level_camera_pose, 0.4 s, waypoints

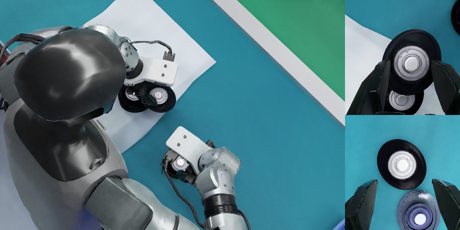R 37 1175 336, -33 90 28, 63 -1 77, 58. L -33 1146 482, 45 88 -15, -26 -3 -97, 44. Camera 1230, 0 94 35, 100 0 0
R509794334467590528563499577058 L492787371545588485474497403044

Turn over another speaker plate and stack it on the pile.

R509794334467590528563499577057 L492786372546588487476498403029
